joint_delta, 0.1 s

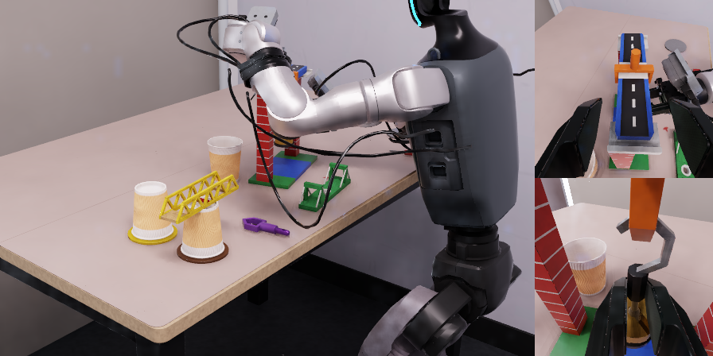R joints -25 -12 19 -25 22 41 -10, 352 -20 111, 88 43 -18, 44 -90 0, 13. L joints -76 56 -20 4 -41 58 -63, 332 45 237, 24 -87 -42, -96 -27 2, 56. Camera -489 1169 564, 55 -75 -37, -80 -60 1

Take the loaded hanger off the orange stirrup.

R490513497471500546466487 L500500500500500500500501
